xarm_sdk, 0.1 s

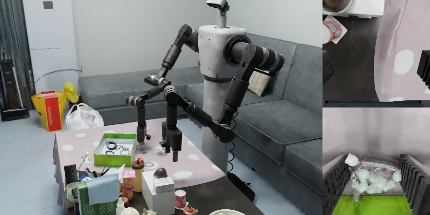R 489 -34 12, 0 0 -100, 39 92 0, 45. L 483 432 191, -1 -2 -100, 2 -100 2, 80. Camera 984 1680 916, -32 -88 -34, -94 34 0
right.set_servo_cartesian([489.2, -34.3, 12.2, 179.8, 0.1, 157.3])
right.set_gripper_position(478)
left.set_servo_cartesian([483.1, 431.9, 191.1, 179.1, 0.4, 1.3])
left.set_gripper_position(850)

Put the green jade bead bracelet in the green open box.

right.set_servo_cartesian([488.6, -34.7, 21.7, 179.7, 0.1, 157.2])
right.set_gripper_position(369)
left.set_servo_cartesian([483.1, 431.9, 191.1, 179.1, 0.4, 1.4])
